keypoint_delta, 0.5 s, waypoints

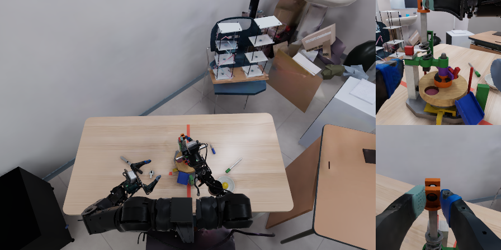R -40 947 501, -43 2 90, 90 -1 43, 16. L -178 1002 370, 81 -19 55, 56 -1 -83, 83. Camera 1224, -2 86 52, 100 2 0

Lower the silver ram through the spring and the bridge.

R500499495515504506486504492 L500500500503500496498500504
